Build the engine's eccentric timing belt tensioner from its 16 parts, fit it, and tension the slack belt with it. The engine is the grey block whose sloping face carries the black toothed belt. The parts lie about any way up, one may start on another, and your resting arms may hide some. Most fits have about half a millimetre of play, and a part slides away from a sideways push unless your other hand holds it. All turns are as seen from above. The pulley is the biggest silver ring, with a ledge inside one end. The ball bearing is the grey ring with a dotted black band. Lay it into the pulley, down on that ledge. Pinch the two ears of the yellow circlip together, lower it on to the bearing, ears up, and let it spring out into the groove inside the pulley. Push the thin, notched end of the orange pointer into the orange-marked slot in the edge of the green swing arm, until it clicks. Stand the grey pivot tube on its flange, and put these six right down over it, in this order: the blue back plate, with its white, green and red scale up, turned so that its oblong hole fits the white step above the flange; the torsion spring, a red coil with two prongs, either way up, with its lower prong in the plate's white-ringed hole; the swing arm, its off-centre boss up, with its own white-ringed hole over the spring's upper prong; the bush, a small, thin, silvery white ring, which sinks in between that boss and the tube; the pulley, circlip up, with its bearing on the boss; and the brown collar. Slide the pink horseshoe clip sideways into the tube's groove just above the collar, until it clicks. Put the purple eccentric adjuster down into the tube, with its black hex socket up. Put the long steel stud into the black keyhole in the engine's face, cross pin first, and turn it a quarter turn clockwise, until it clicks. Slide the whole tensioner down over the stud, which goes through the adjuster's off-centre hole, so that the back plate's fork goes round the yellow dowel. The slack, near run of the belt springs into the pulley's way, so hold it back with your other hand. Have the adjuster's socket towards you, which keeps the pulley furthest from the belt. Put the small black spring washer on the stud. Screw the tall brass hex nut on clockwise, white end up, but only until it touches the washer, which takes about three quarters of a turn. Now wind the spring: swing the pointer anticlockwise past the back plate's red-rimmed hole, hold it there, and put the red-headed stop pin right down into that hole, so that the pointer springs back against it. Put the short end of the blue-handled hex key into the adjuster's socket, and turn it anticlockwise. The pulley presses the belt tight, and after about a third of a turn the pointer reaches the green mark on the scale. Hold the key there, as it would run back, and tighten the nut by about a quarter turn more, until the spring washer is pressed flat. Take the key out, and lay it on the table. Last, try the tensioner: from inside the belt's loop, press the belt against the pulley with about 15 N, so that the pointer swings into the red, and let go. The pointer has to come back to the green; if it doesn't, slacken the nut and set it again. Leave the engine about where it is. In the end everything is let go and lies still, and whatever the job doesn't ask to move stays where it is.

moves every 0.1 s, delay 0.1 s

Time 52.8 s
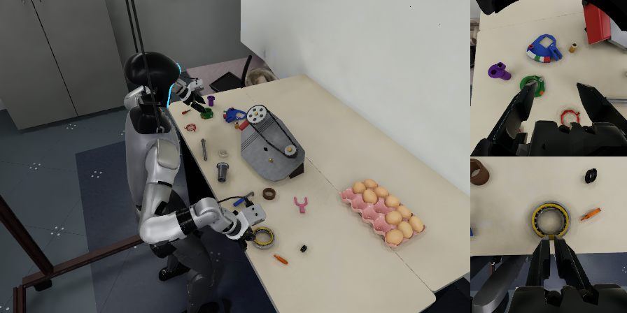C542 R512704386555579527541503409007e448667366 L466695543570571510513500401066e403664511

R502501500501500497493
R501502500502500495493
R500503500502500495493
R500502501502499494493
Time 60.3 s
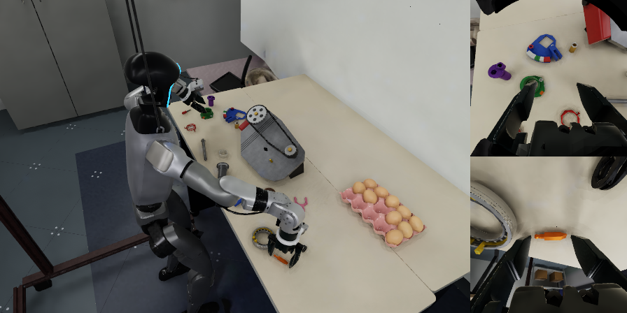C542 R530712371490599488579501439061e493656390 L466695543570571510513500401066e403664511

R502498501
R501499502
R501499502
R501499502501500500493
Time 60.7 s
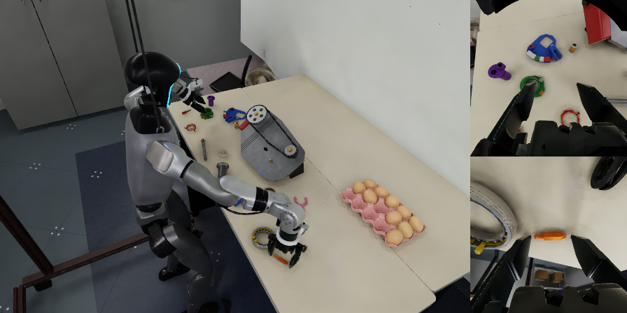C542 R530712371490599488579501439061e493656391 L466695543570571510513500401066e403664511

R501498501501500500493
R501498501500500500486
R502498502500499500486
R501498501500499500486
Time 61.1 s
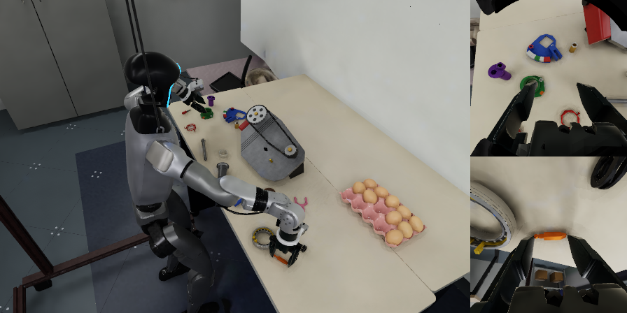C542 R530712371490599488579501438048e493656391 L466695543570571510513500401066e403664511

R501498501501499500486
R501499502501499500493
R501498501500500500493
R501498501500500500493
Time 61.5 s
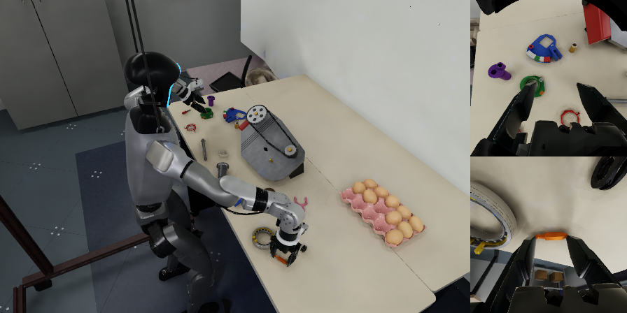C542 R530712371490599488579501439045e493656390 L466695543570571510513500401066e403664511

R501498501
R501498501
R501498501
R501498501
R501498501
R501498501
R501498501
R501498501
R501498501
R501498501
R501498501
R501498501
R501489501
R501480501
R499473507503503495490
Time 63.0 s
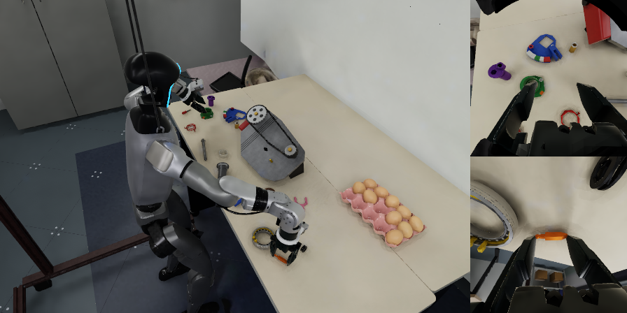C542 R530710371490599489579501439045e492655389 L466695543570571510513500401066e403664511

R497471512505506489490
R492481523509510481490
R489491532513512475490
R488494537515513472490
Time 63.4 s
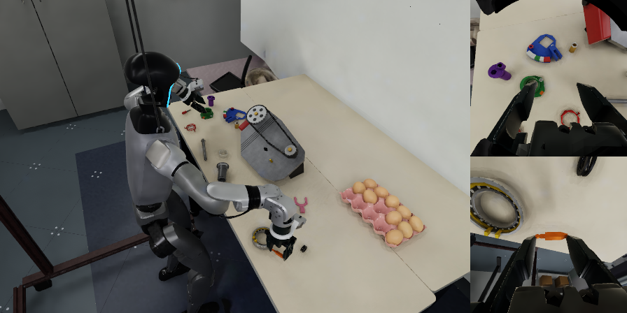C542 R526704372502600491572492431045e485651378 L466695543570571510513500401066e403664511

R494487540517513468490
R501480541517514465490e462531481
R504477537517515464490e464548493
R506476537515516466490
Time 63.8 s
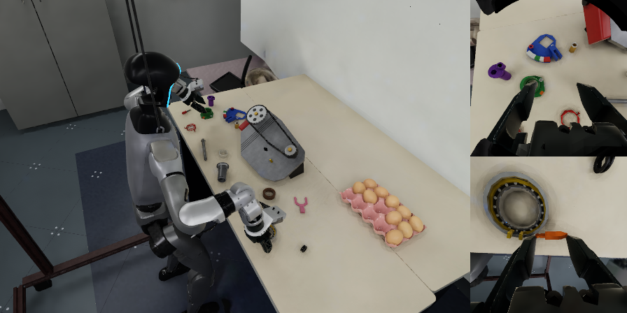C542 R518707382532595503554485417045e470659369 L466695543570571510513500401066e403664511

R505481535513517468490
R507485537512518472490
R510488542513519474490
R515489546514520476490
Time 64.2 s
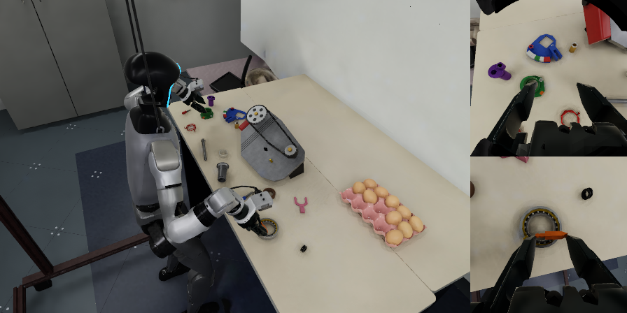C542 R520703397567574506523487404045e460681379 L466695543570571510513500401066e403664511

R516492548514521477490e489526537
R514500540511518480490e484517527
R510509534509514483490
R506516523505507489490
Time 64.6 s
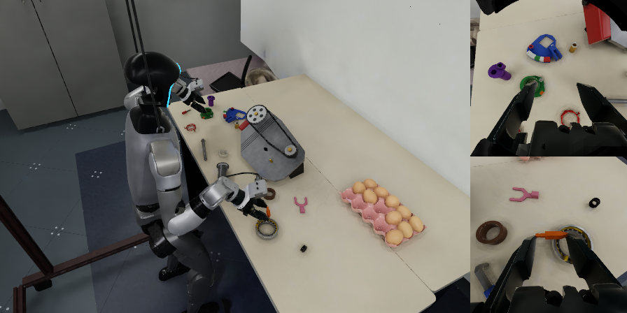C542 R524704409581559498500497400045e456690390 L466695543570571510513500401066e403664511

R504518514503502493490
R502515509501499497490
R498518509501497501490
R495516508501497503490
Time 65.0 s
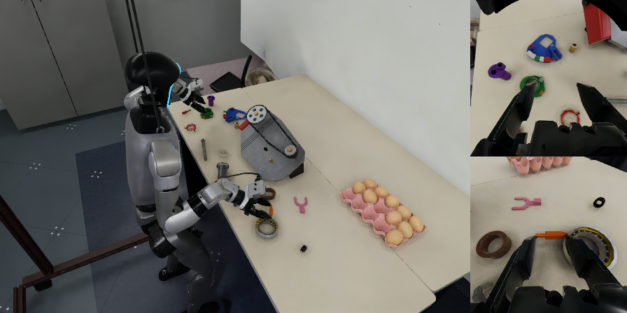C542 R527706412588548494493500400045e452691392 L466695543570571510513500401066e403664511

R493514508501497504490
R492514506500497506490
R492514506500497506490
R491515507500497506490
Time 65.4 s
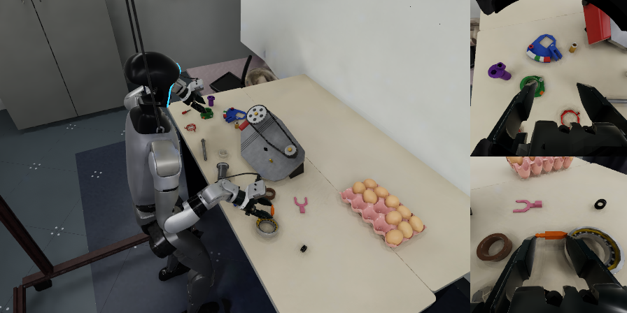C542 R527706412588546494493501400045e452691392 L466695543570571510513500401066e403664511

R491515507500497506490
R492514507500497506490
R492514506500497506490
R491514506500497506490
R491514507500497506490
R491515507500497506490
R492514507500497506490
R492514506500497506490
R492514506500497506490
R491514507500497506490
R491515507500497506516
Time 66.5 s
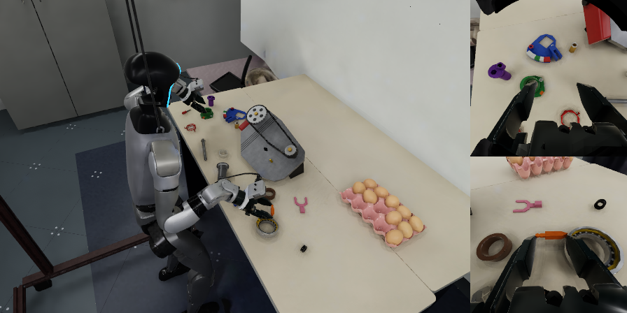C542 R527706412589546494493501400045e452691392 L466695543570571510513500401066e403664511

R492515507500497506516
R492514506500497506511
R491515504499498507500
R491515504499498507500
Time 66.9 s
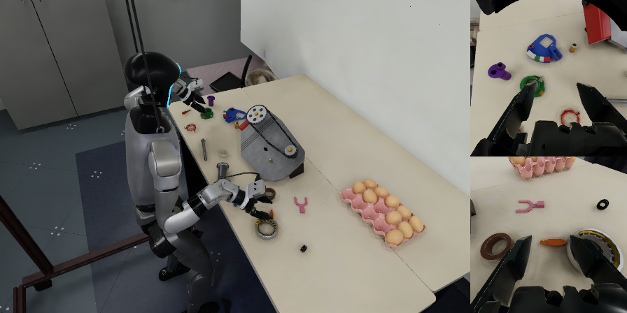C542 R528706413589546496494502400058e452691392 L466695543570571510513500401066e403664511

R491515504499498507500
R491515504499498507500
R491515504500498507500
R491515504500498506500
